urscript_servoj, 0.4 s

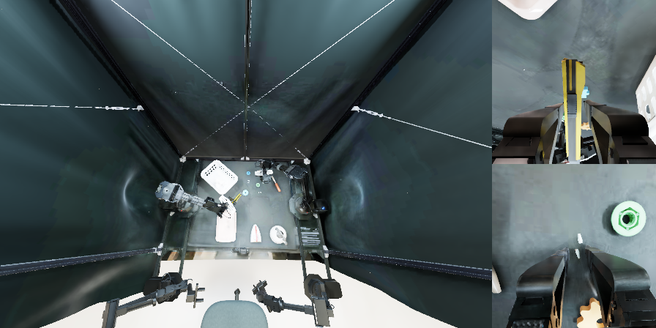R joints -46 30 6 16 74 -148, 221 -166 12, -42 -5 -90, -12 99 0, 16. L joints -13 2 33 43 44 92, 18 73 107, 41 -40 -82, 70 71 0, 20. Camera -241 1 1259, 45 -1 -89, 1 -100 2
servoj([-0.7972, 0.5259, 0.1054, 0.2817, 1.2963, -2.5899]) # right
rq_move(190) # right
servoj([-0.2189, 0.0280, 0.5826, 0.7474, 0.7624, 1.6088]) # left
rq_move(174) # left

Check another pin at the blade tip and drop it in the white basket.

servoj([-0.7975, 0.5411, 0.1198, 0.2839, 1.3052, -2.5977]) # right
rq_move(255) # right
rq_move(255) # left
